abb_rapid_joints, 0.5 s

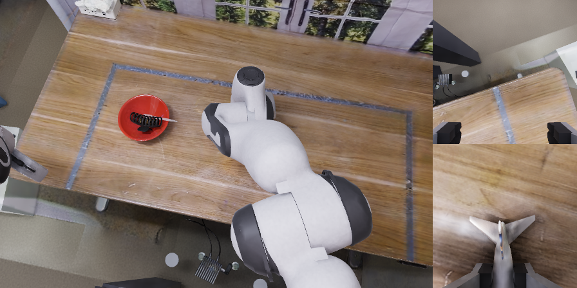R joints 33 50 -11 -93 14 142 43, 628 13 20, 0 0 -100, 29 -96 0, 16. L joints 26 -10 15 -148 4 139 -76, 325 537 220, 0 -1 -100, 34 94 -1, 74. Camera 166 11 1022, 35 7 -94, 19 -98 0
T_ROB_R: MoveAbsJ [32.7,50.3,-10.9,-92.7,13.8,141.6,42.9], vmax, fine, tool0;
T_ROB_R: g_MoveTo 15.6;
T_ROB_L: MoveAbsJ [26.3,-9.5,15.5,-148.0,3.6,138.6,-76.4], vmax, fine, tool0;
T_ROB_L: g_MoveTo 74.2;

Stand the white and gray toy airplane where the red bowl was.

T_ROB_R: MoveAbsJ [33.4,45.2,-11.8,-95.0,12.9,138.8,43.4], vmax, fine, tool0;
T_ROB_R: g_MoveTo 10.3;
